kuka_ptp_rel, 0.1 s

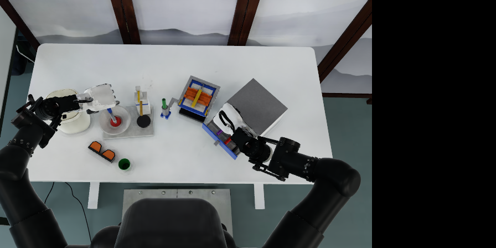R joints 91 -38 -32 96 -105 0 -21, 456 -201 125, 1 0 -100, 73 68 1, 11, tips -54 130 174, -62 167 193, -61 125 142, -81 131 131, -100 135 121. L joints -95 31 46 -52 92 25 -34, 516 237 145, 0 -1 -100, 40 -92 0, 63, tips 43 97 194, 49 185 206, 49 121 147, 71 121 140, 92 120 134. Camera 59 -41 1165, 36 -1 -93, 0 -100 1

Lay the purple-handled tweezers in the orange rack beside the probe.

R: PTP_REL {A1 -0.13, A2 0.27, A3 0.34, A4 -0.87, A5 -0.06, A6 -0.35, A7 1.06}
R: GRIP(0.0)
L: GRIP(66.2)
